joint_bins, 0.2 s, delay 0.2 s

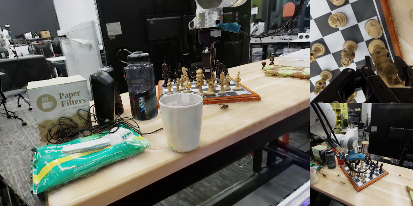R joints 7 -8 -3 -137 0 130 -32, 477 32 100, -1 0 -100, -58 82 0, 42. Camera -72 584 266, 83 -46 -33, -51 -85 -9

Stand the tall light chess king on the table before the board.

128 128 128 128 128 128 128 5
